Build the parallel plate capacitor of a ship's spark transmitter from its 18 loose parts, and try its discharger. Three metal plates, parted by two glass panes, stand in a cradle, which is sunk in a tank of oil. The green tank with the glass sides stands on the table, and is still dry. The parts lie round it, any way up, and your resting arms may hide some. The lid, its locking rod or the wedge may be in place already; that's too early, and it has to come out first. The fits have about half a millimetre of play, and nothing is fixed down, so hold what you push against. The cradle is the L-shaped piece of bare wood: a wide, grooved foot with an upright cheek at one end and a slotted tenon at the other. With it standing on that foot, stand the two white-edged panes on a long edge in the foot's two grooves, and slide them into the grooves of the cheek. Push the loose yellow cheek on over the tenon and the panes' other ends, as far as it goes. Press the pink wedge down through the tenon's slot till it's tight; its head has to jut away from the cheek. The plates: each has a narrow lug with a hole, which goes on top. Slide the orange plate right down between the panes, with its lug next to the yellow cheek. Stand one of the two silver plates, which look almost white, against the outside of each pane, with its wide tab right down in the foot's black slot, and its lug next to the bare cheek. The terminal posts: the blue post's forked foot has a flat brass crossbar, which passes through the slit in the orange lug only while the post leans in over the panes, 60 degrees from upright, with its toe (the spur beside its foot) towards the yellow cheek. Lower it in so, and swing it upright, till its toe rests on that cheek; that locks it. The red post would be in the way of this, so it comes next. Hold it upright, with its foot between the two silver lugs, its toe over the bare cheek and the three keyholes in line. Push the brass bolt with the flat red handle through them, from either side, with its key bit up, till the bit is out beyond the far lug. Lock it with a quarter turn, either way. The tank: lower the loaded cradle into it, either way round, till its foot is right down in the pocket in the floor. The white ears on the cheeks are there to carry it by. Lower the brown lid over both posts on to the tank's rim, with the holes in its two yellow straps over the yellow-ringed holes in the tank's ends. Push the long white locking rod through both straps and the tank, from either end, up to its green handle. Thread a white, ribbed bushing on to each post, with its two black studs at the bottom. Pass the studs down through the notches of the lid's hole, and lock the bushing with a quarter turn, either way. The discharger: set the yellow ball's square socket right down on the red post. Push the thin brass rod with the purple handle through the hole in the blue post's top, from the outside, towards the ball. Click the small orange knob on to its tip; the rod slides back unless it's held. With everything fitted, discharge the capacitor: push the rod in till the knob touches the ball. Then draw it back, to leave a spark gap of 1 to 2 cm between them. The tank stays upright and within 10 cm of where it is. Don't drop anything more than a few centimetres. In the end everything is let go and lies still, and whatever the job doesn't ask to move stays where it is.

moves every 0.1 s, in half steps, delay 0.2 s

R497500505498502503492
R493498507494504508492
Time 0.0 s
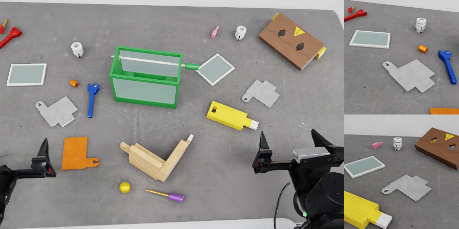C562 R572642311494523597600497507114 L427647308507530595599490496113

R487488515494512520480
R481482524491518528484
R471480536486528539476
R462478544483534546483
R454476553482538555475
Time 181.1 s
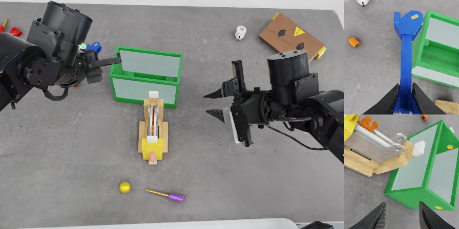C562 R527626318427557536490438577028 L468622338517584552596474511010

R486454471476526573500 L591480446434476445491
R490456476479522566500 L595478446433476442491
R492462483486516549500 L594476448433476442491
R497470491491512535500 L597472450433476442491
R500480500495508518500 L598478456435476443491
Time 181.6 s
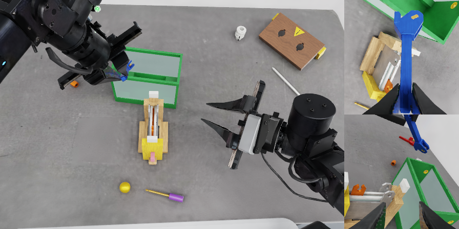C562 R525620310414522545534459585028 L489615329549586514574451545010

R501488503499504509500 L599482459436476441491
R501492503 L587492465443480449491
R501494503 L574498470451484454491
R502494504 L551498479468490466491
R502494504 L535496488478494475491
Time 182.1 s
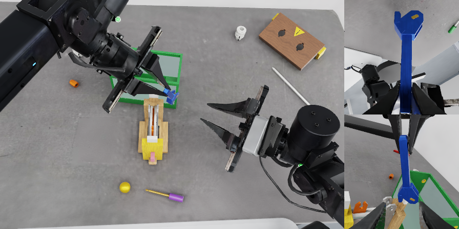C562 R525618310413517547539464585028 L508615320578562489544458579010

R501494503 L519490494490496486491
L509488494496500492491
L503488495499500494491
L502490497
L502492497
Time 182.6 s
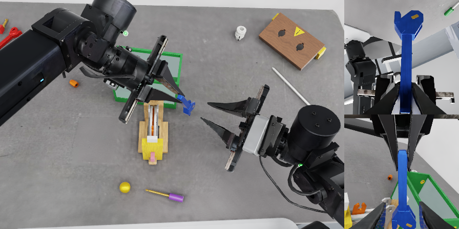C562 R525618310414516548540464584028 L512615319583554487538461584010

L502492497
L502494497
L501496498
hold
hold
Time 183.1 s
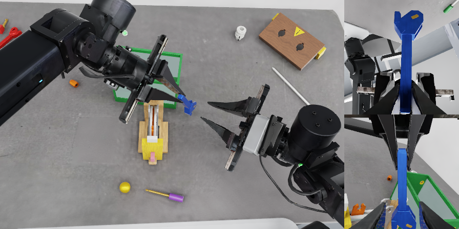C562 R525617310414516548540463584028 L512614319584552487537461584010

hold
R491502506
R482504512
R473504518
R470504518
R474502516
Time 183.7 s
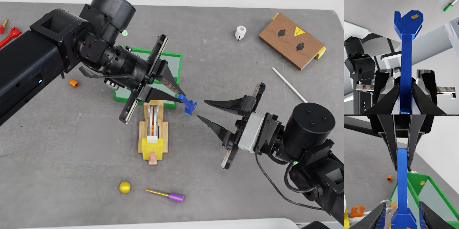C562 R522618312414517547539464584028 L512614319584552487537461584010

R485500511
R486500510503502502500
R484502509
R487504508
R487504508
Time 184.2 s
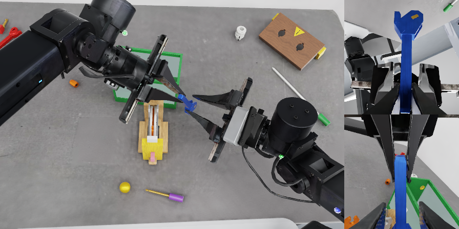C562 R517619315414515548540463584028 L512614319584552487537461584010

R491502506
R491500506
R489502505
R492504504498500499472
R496502502498500499472
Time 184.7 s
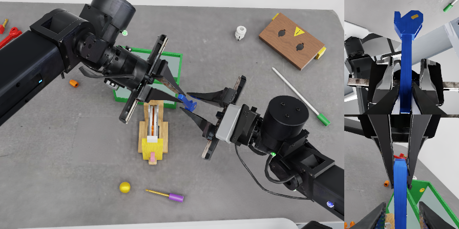C562 R514619316414515549541463583028 L512614319584552487537461584010

R500502500500500500486
R500504500500500500492
R500502500500500500492
R500502500500500500492
hold
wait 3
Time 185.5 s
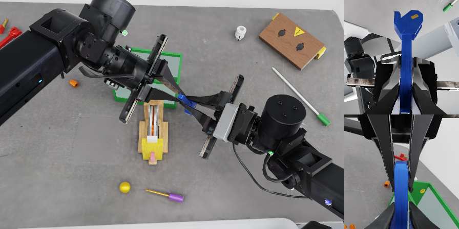C562 R514619316414515548540463584010 L512614319584552487537461584010

L500500500498500499517
L500500500498500499517
L500500500500500500513
hold
hold
hold
